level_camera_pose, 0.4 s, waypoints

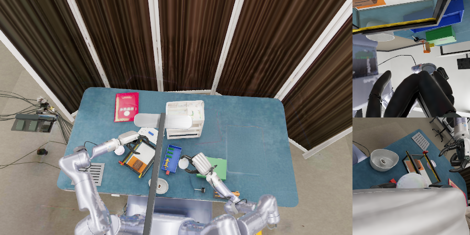R 54 1146 304, -88 47 -3, -34 -59 73, 58, tips -17 90 124, -32 133 145, -31 74 86, -43 74 67, -58 71 57. L -173 1160 398, 76 38 -53, 61 -11 79, 68, tips 25 84 131, 44 138 146, 34 77 77, 47 83 63, 62 81 51. Camera 1320, 1 89 45, 100 -1 0
R514787326412547497466441573058t500500500i500500500m500500500r500500500l500500500 L457790350576538447561489579068t500500500i500500500m500500500r500500500l500500500

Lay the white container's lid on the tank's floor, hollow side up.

R513776328405531506481429568013 L471783347579522443561485578074t500501499
